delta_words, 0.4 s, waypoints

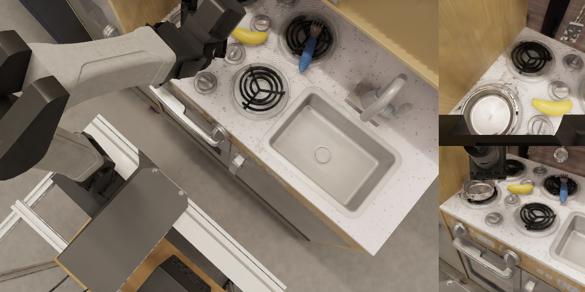R -25 725 362, 9 69 72, 99 1 -14, 37. Camera 884, 0 98 19, 100 0 0

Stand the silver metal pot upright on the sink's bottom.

R right 19 down 1 away 45 tipaway 0 open 1
